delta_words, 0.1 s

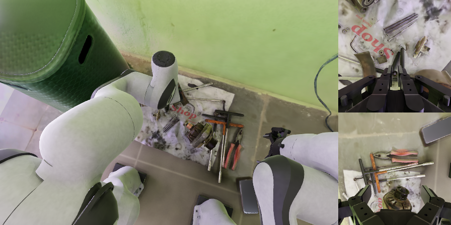R 326 586 -7, 1 100 3, -34 3 -94, 85. L -4 776 233, 4 100 -9, -96 1 -27, 9. Camera 921, 0 98 21, 100 0 0

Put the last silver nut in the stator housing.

L left 35 up 11 away 19 tipaway 2 ccw 2 tipleft 3 close 9
